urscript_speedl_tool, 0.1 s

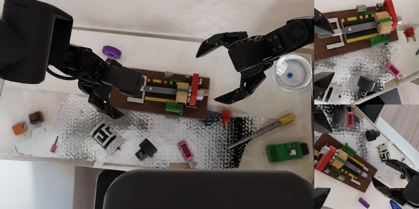R 107 695 212, -59 79 -13, -38 -14 91, 100. L -78 766 175, 35 93 -14, -37 1 -93, 74. Camera 855, 0 98 21, 100 0 0

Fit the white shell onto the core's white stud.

speedl(in_tool([0.000, 0.000, 0.000, 0.00, 0.00, 0.00]), a=5) # right
rq_move(18) # right
speedl(in_tool([-0.056, 0.093, -0.017, -0.15, -0.34, 0.46]), a=5) # left
rq_move(80) # left
